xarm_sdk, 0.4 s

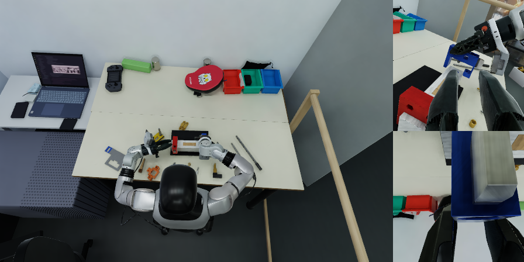R 356 -84 124, 71 2 -70, -2 100 1, 24. L 296 84 161, 35 -94 5, -89 -31 33, 18. Camera -155 -40 1126, 48 0 -88, 3 -100 2
right.set_servo_cartesian([356.2, -84.2, 124.3, 179.3, 45.5, -179.1])
right.set_gripper_position(249)
left.set_servo_cartesian([296.5, 83.8, 161.3, 81.4, -70.4, 28.3])
left.set_gripper_position(188)

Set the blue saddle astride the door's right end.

right.set_servo_cartesian([357.0, -86.1, 124.1, 180.1, 45.5, -178.7])
right.set_gripper_position(0)
left.set_gripper_position(186)
